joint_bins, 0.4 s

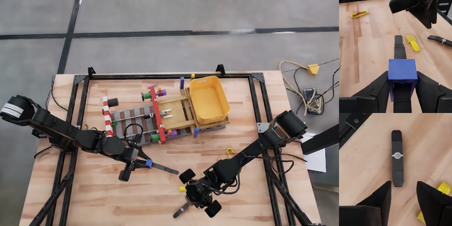R joints 31 109 68 -20 -3 -4, -243 -84 53, -31 40 -87, 79 61 0, 26. L joints -17 83 29 23 -2 -1, -108 88 109, -22 -84 -50, -97 25 -1, 25. Camera -315 -10 1017, 43 1 -90, -1 -100 -1

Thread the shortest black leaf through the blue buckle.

129 129 128 128 128 128 84 128 128 128 128 128 128 0
